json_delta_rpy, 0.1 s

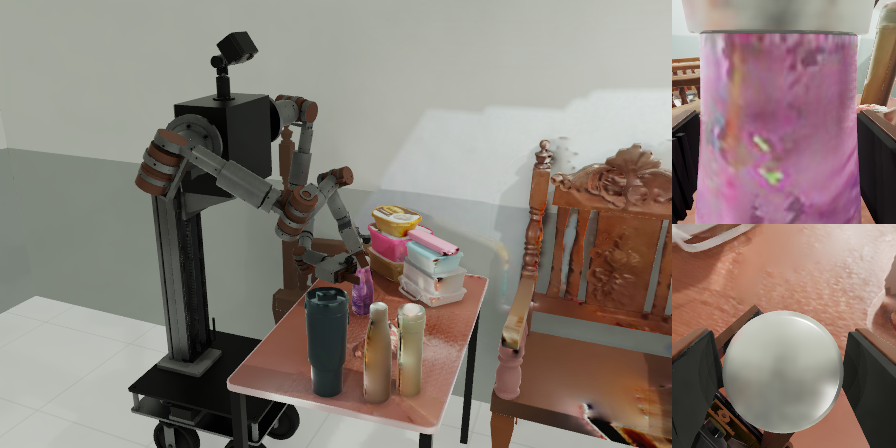R 425 -5 191, 39 16 -91, 39 -92 0, 52. L 426 -4 129, 93 -36 -2, -36 -93 0, 59. Camera 949 -1673 949, -32 88 -34, 94 35 0

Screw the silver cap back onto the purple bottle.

{"right": {"position": {"x": -2.2, "y": -0.7, "z": -1.8}, "rotation": {"roll": 0.2, "pitch": 0.3, "yaw": -0.1}, "grip": 0.62}, "left": {"grip": 1.00}}
